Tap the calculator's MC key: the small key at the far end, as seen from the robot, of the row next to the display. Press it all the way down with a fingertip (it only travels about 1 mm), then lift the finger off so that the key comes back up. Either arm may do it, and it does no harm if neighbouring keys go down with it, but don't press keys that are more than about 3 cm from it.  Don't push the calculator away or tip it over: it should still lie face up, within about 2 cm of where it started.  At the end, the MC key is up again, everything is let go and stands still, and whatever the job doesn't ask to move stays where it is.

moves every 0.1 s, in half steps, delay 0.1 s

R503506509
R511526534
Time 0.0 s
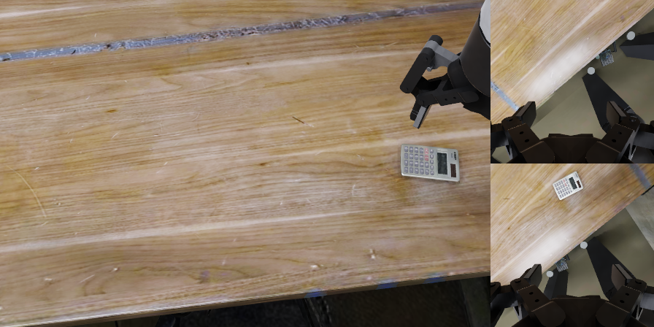C561 R556632327500600500584500446085 L432634308500600498583499444085

R523556569
R535590599
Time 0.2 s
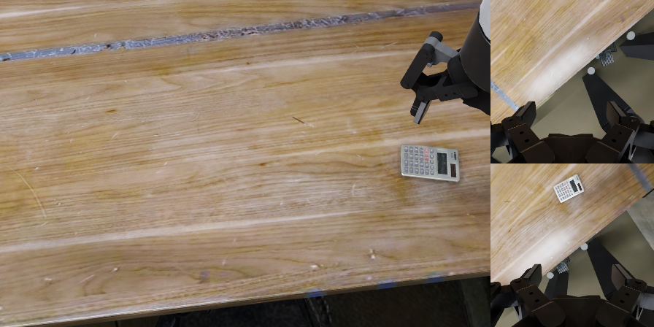C561 R558634330500600500584500446085 L432634308500600498583499444085

R544622615
R547648619
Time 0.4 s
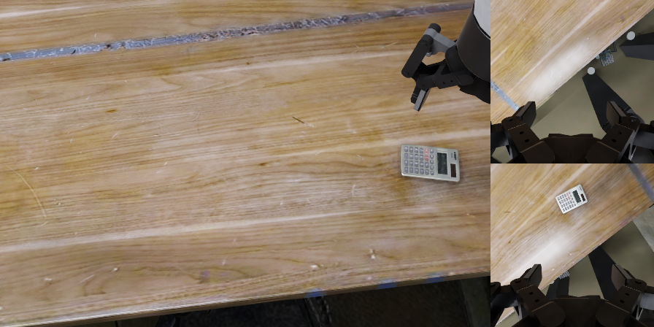C561 R561642340500600501584500446085 L432634308500600498583499444085

R548670613
R544680600
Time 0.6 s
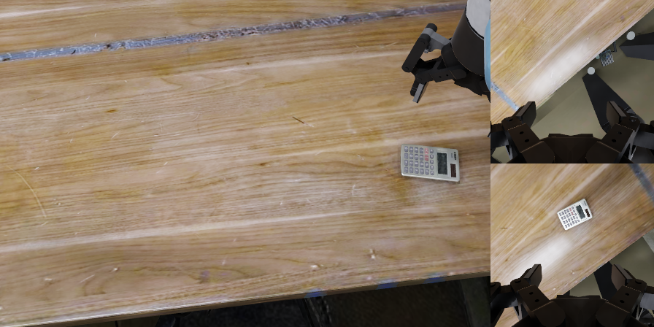C561 R565655351500600501584500446085 L432634308500600498583499444085

R539684581
R533674560
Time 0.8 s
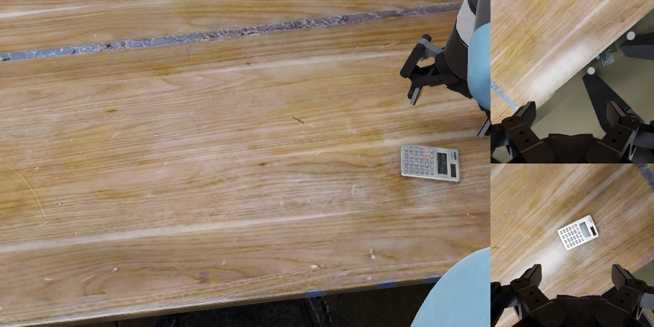C561 R569671361500600501584500446085 L432634308500600498583499444085

R526654539
R519622521
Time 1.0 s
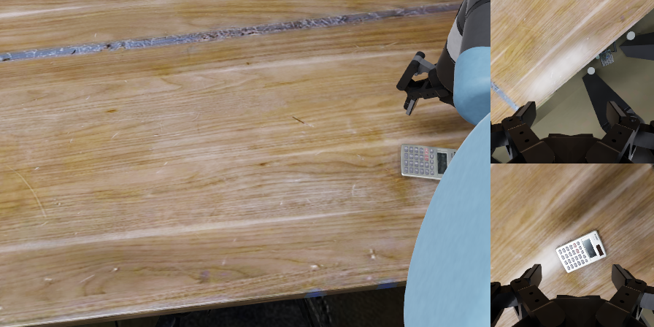C561 R572686366500600501584500446085 L432634308500600498583499444085

R511580508
R504540499
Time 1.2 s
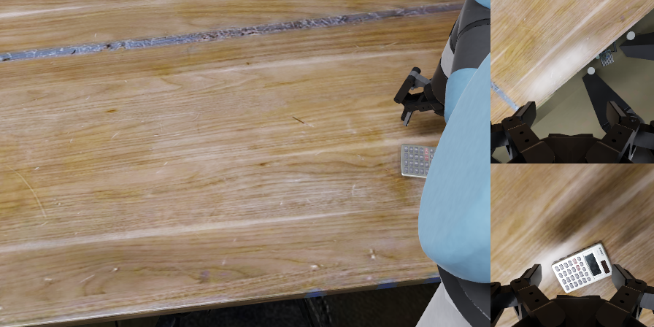C561 R574696369500600501584500446085 L432634308500600498583499444085

R501514494
R499506494
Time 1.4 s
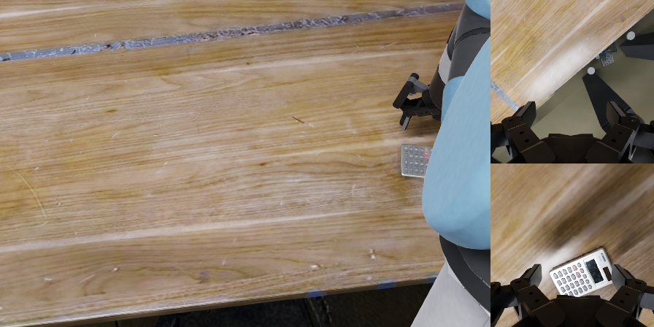C561 R574698369500600501584500446085 L432634308500600498583499444085

R499506494
R499504496
R501504496
R499504496
R500502498
R498502498
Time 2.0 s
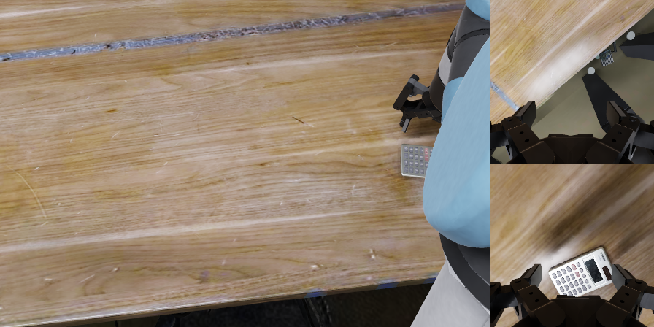C561 R574699369500600500584500446085 L432634308500600498583499444085

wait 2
R500502498500500500460
R500504498500500500460
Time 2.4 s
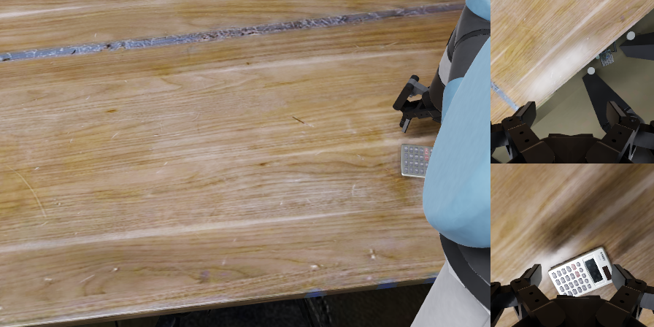C561 R574699368500600500584500446085 L432634308500600498583499444085

R500504498500500500460
R500504498500500500460
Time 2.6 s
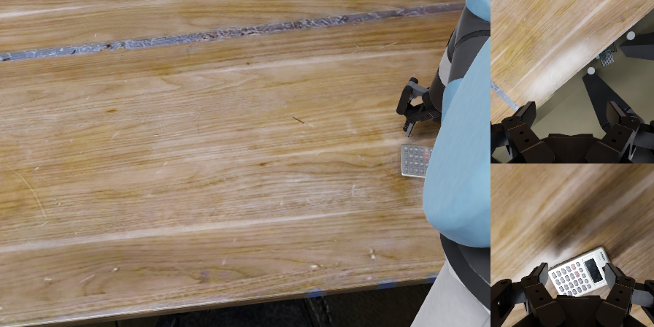C561 R574699368500600500584500446061 L432634308500600498583499444085

R500504498500500500460
R502504498500500500460
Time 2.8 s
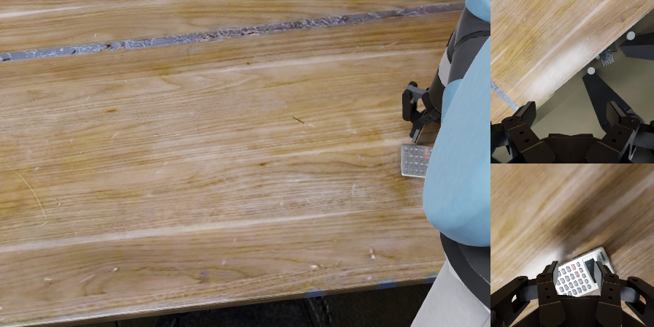C561 R574699368500600500584500446039 L432634308500600498583499444085

R502504498500500500467
R502504498500500500484
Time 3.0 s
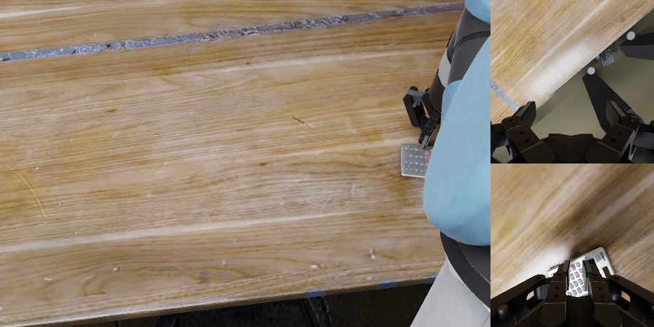C561 R574699368500600500584500446005 L432634308500600498583499444085

R500504498500500500494
R500506498
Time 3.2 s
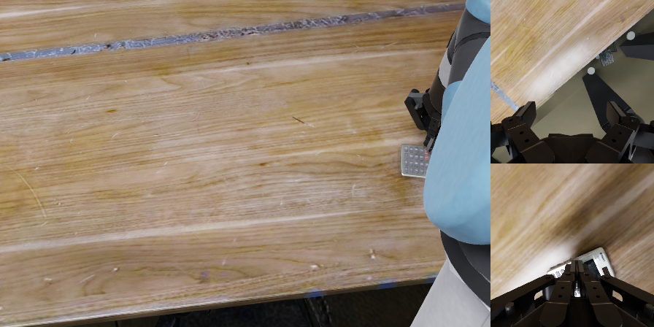C561 R574699368500600500584500446001 L432634308500600498583499444085

R500506498
R500506498
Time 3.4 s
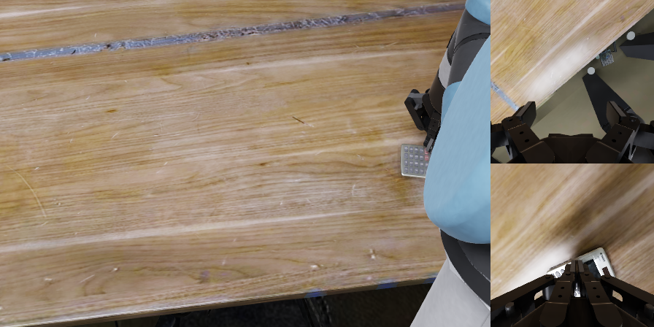C561 R574700368500600500584500446001 L432634308500600498583499444085

R500506498
R500506498
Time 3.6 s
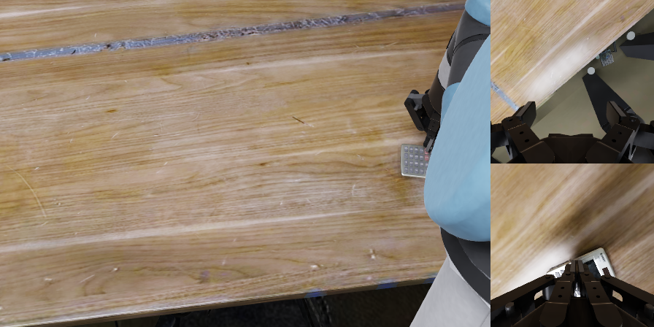C561 R574700368500600500584500446001 L432634308500600498583499444085

R500506498
R500506498
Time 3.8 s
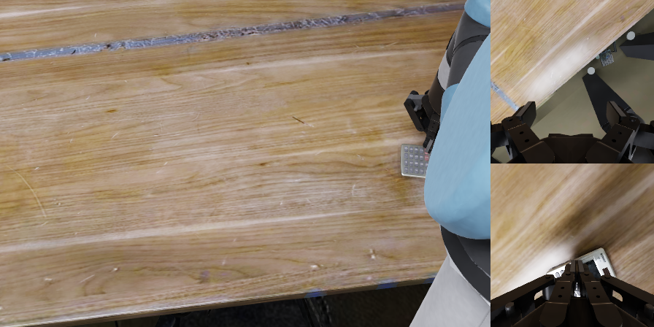C561 R574700368500600500584500446001 L432634308500600498583499444085

R500506498
R500506498
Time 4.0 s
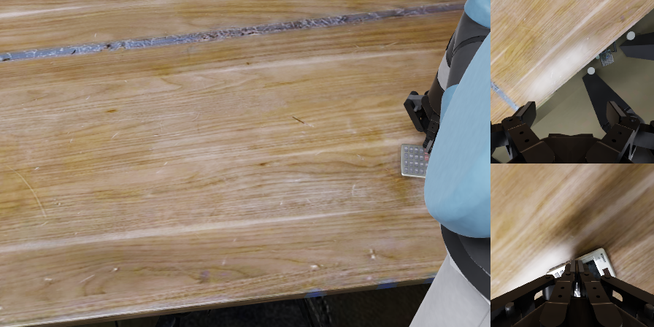C561 R574701368500600500584500446001 L432634308500600498583499444085

R500506498
R500508498
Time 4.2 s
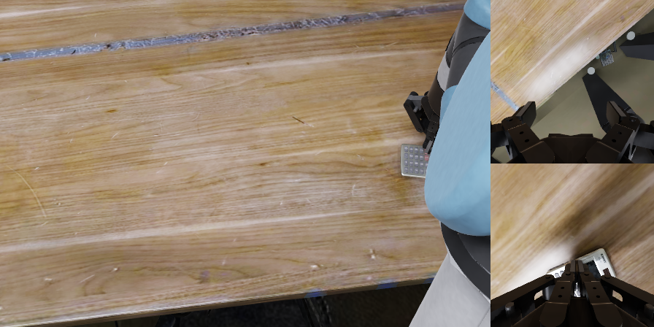C561 R574701368500600501584500446001 L432634308500600498583499444085

R500508498
R500508498
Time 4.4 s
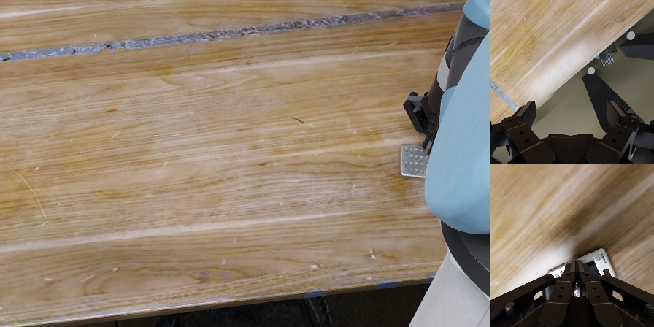C561 R574701368501600501584500446001 L432634308500600498583499444085

R500500500
hold
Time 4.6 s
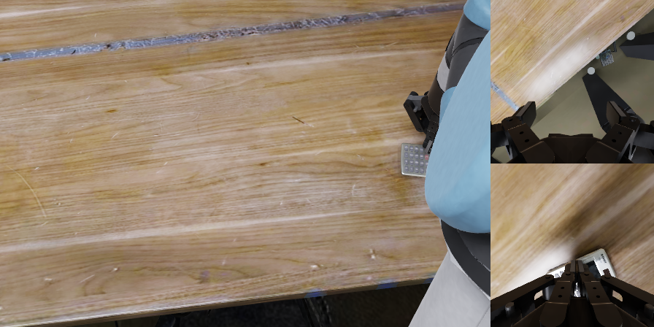C561 R574701369501600501584500446001 L432634308500600498583499444085

R500498500
hold
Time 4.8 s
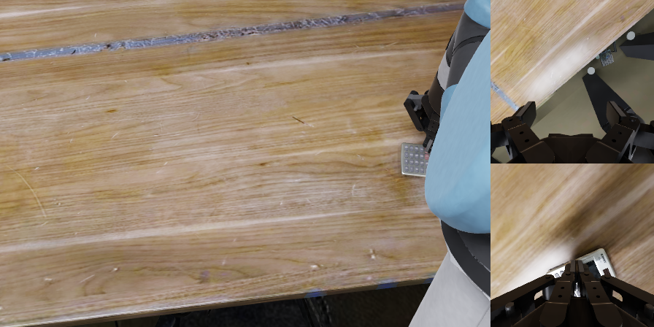C561 R574701369500600501584500446001 L432634308500600498583499444085

R500488498
R500478498
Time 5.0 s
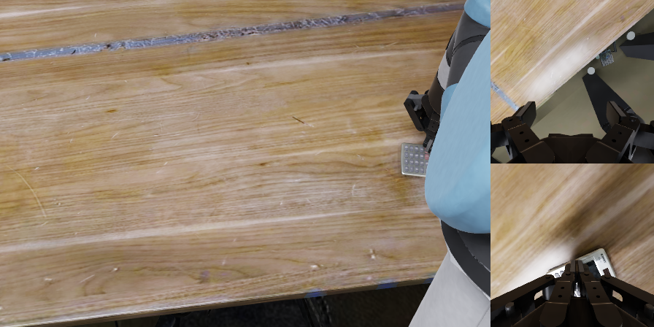C561 R574701369500600500584500446001 L432634308500600498583499444085

R500448500502500500540
R500428502502500498540
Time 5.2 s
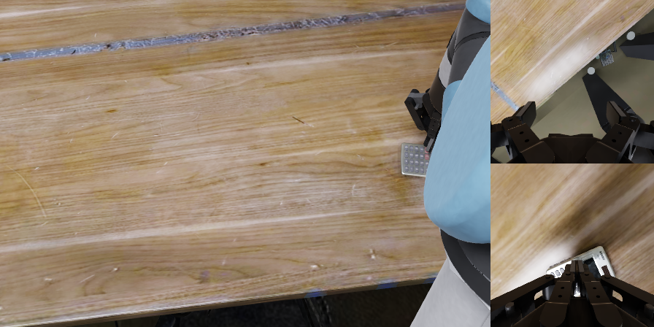C561 R574699368500600500584500446001 L432634308500600498583499444085

R502406502502500498540
R502400502500500500540
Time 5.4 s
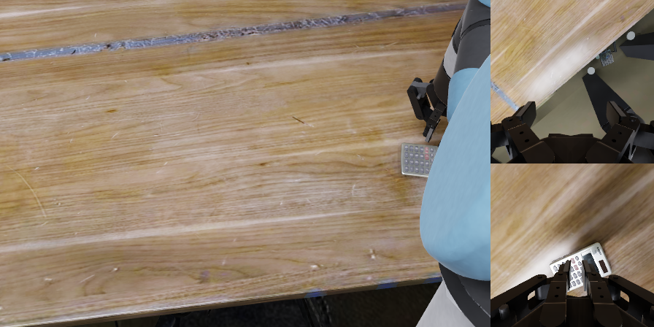C561 R574690368501600501584500446028 L432634308500600498583499444085

R502406502502500500540
R500418502502500500540
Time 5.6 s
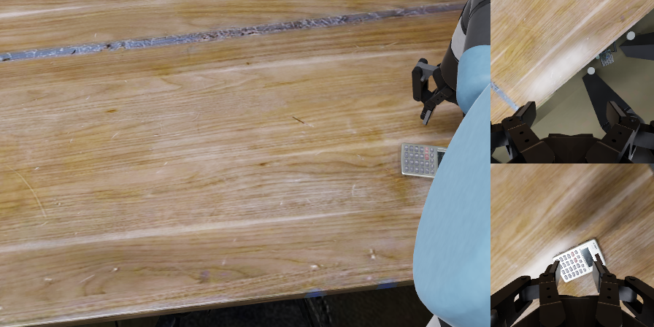C561 R574681368500600500584500446053 L432634308500600498583499444085

R502444502502500498532
R502460502500500500519
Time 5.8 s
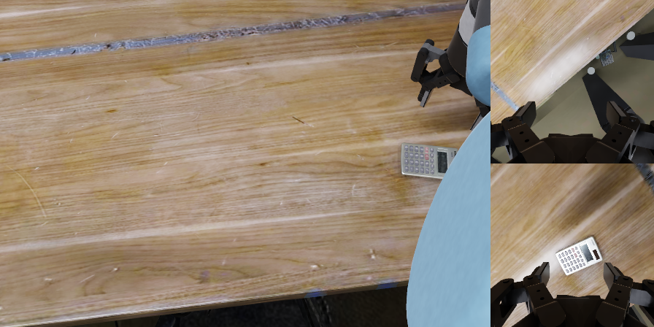C561 R574677368500600501584500446073 L432634308500600498583499444085

R502480502500500500506
R500488502
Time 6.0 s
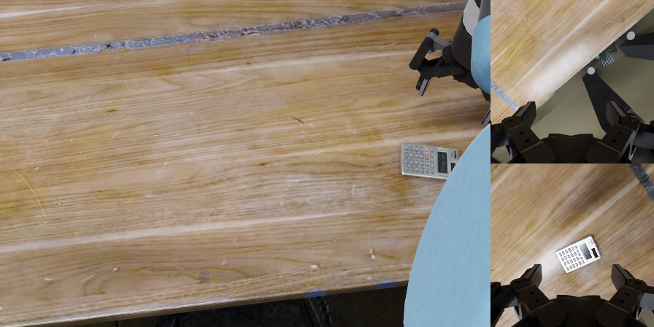C561 R574674368500600500584500446085 L432634308500600498583499444085

R500494502
R500494502
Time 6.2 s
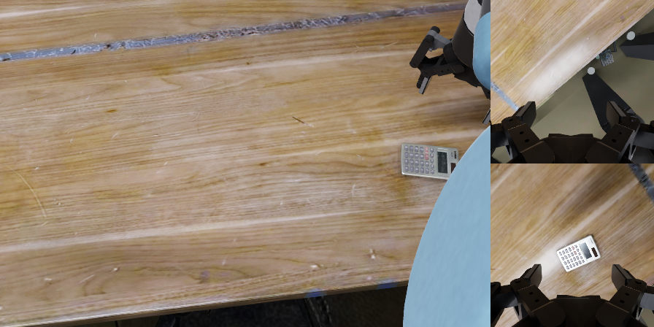C561 R574674368500600500584500446085 L432634308500600498583499444085

R500496502
hold
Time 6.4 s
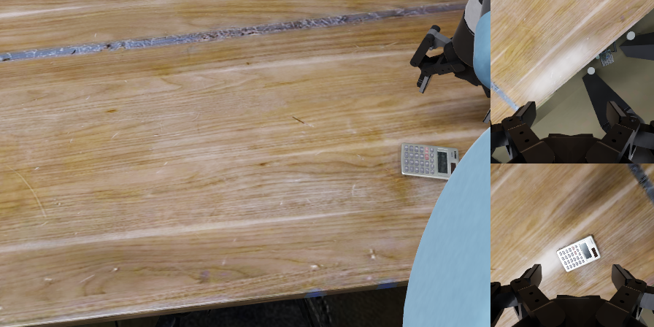C561 R574674368500600501584500446085 L432634308500600498583499444085

hold
hold
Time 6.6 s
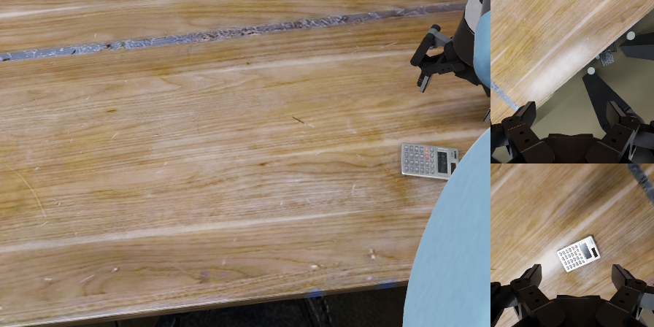C561 R574673369500600501584500446085 L432634308500600498583499444085

hold
hold
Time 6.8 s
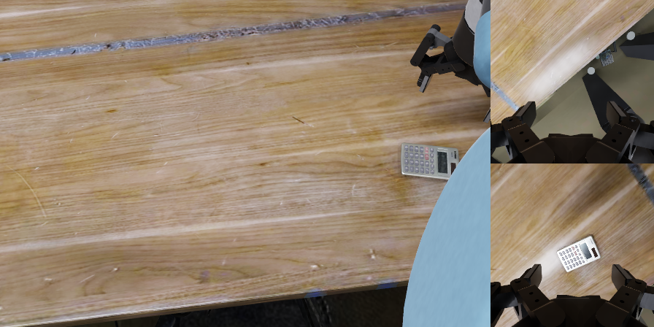C561 R574673369500600501584500446085 L432634308500600498583499444085

hold
hold
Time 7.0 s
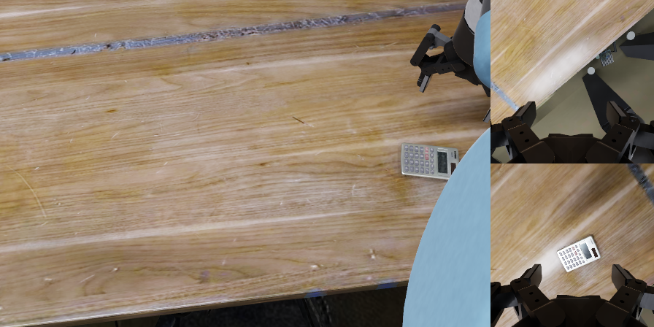C561 R574673369500600501584500446085 L432634308500600498583499444085

hold
hold
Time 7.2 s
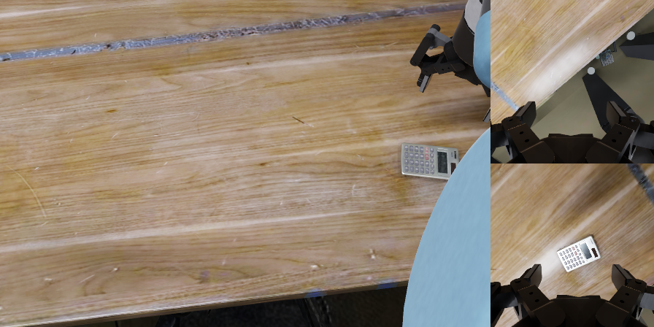C561 R574673369500600501584500446085 L432634308500600498583499444085

hold
hold
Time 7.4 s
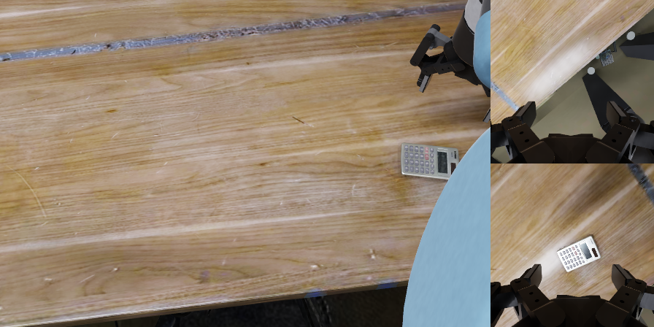C561 R574673369500600501584500446085 L432634308500600498583499444085

hold
hold
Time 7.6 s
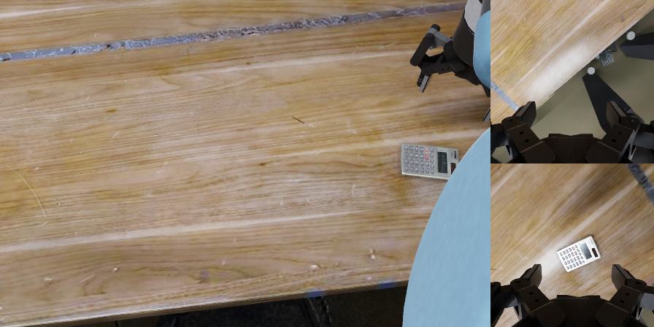C561 R574673369500600501584500446085 L432634308500600498583499444085

done
